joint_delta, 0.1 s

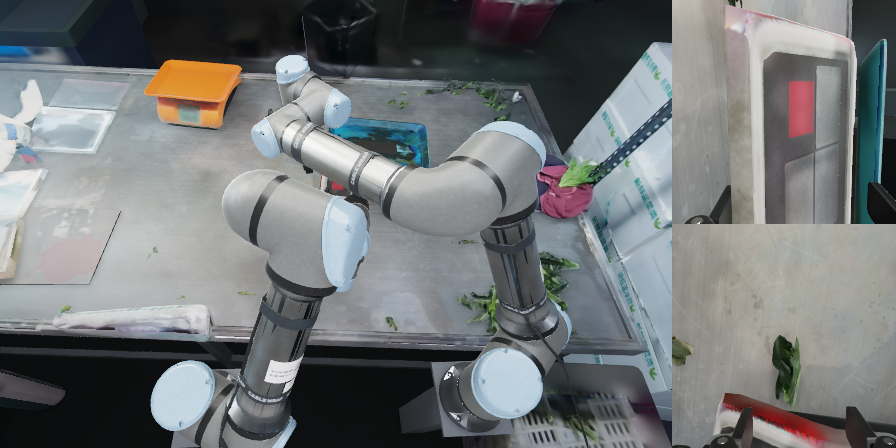R joints -47 -126 -67 -79 87 -52, 624 81 145, 1 -7 -100, 100 9 0, 66. L joints -119 -130 -120 43 109 -100, 569 -63 90, 89 -12 -44, 44 -6 90, 88. Camera -104 41 935, 54 -4 -84, -4 -100 2

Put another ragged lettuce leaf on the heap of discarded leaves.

R510459433607501501499
